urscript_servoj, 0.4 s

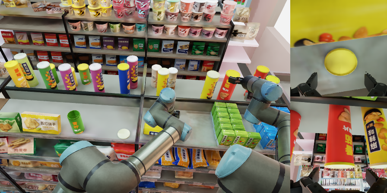R joints 58 -56 69 -163 -63 -15, 880 -544 255, 89 0 -46, 0 100 0, 87. L joints 49 -39 50 -123 -81 -21, 798 -161 16, 37 -11 -92, 30 95 1, 88. Camera 2 6 939, 72 -3 -69, -1 -100 3
servoj([1.0162, -0.9713, 1.2080, -2.8466, -1.0911, -0.2642]) # right
rq_move(1) # right
servoj([0.8586, -0.6773, 0.8641, -2.1404, -1.4191, -0.3673]) # left
rq_move(0) # left

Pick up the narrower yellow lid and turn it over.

rq_move(0) # right
servoj([0.8586, -0.6719, 0.8828, -2.1609, -1.4191, -0.3673]) # left
